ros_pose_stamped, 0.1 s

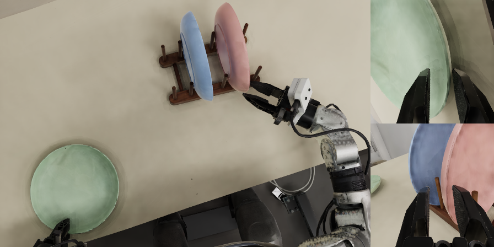R 322 -153 120, 66 75 -4, 73 -66 -19, 23. L 161 289 20, 54 -25 -80, -73 34 -60, 18. Camera 147 31 836, 20 -6 -98, -27 -96 0
right_pose: {position: {x: 0.3217, y: -0.1528, z: 0.1201}, orientation: {x: -0.682, y: -0.234, z: -0.602, w: 0.342}}
right_gripper: {position: 0.0229}
left_pose: {position: {x: 0.1607, y: 0.2890, z: 0.0199}, orientation: {x: -0.511, y: 0.799, z: -0.264, w: 0.172}}
left_gripper: {position: 0.0181}

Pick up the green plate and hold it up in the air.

right_pose: {position: {x: 0.3012, y: -0.1671, z: 0.1240}, orientation: {x: -0.675, y: -0.263, z: -0.606, w: 0.328}}
left_pose: {position: {x: 0.1607, y: 0.2892, z: 0.0188}, orientation: {x: -0.512, y: 0.801, z: -0.259, w: 0.171}}
left_gripper: {position: 0.0000}
